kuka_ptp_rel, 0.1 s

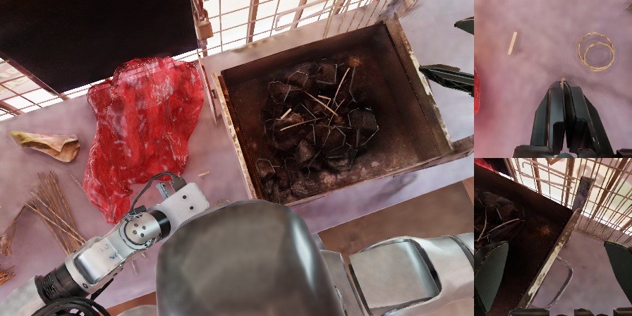R joints 8 -80 -58 5 36 49 81, 244 -338 240, 67 43 -60, 52 -86 -4, 82. L joints -33 76 -50 -47 -50 44 -7, 157 63 11, 16 -58 -80, -96 -27 1, 1. Camera 103 3 691, 17 -5 -98, -30 -96 0

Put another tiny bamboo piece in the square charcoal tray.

L: PTP_REL {A1 -0.13, A2 -0.13, A3 0.05, A4 -0.08, A5 -0.22, A6 0.34, A7 0.12}
L: GRIP(0.0)
